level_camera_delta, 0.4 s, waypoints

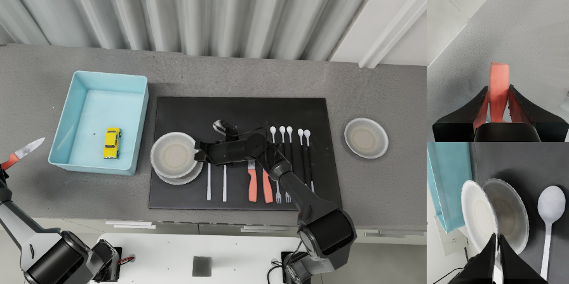R -14 845 294, -75 65 9, 65 76 -9, 4. L -542 760 218, -38 90 24, -58 -43 70, 24. Camera 921, 3 93 38, 100 -3 0

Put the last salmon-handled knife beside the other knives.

R499515499497500498496 L492620486483463470476
